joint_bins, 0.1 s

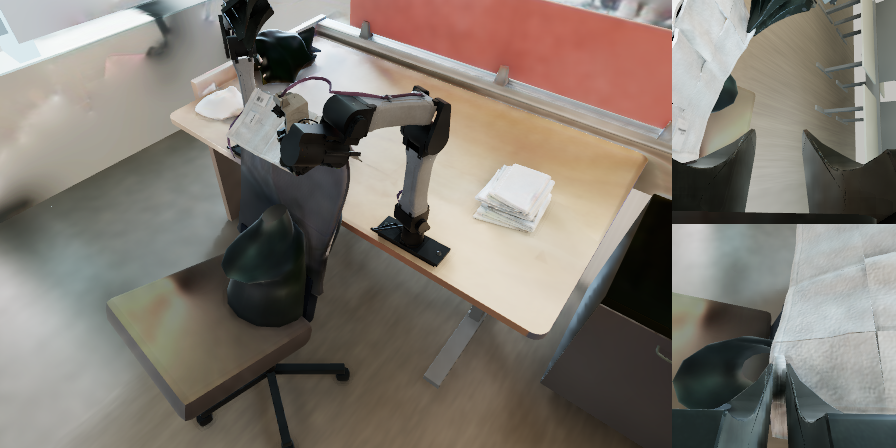R joints 165 90 106 -80 66 60, -252 -92 352, 6 93 -37, 100 -6 2, 9. L joints -125 67 126 -77 -11 -63, -125 128 516, -38 -87 -31, -57 -4 82, 35. Camera -783 -674 965, 53 44 -73, 63 -78 -1

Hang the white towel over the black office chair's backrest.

128 125 110 131 131 125 0 136 127 131 125 131 130 103
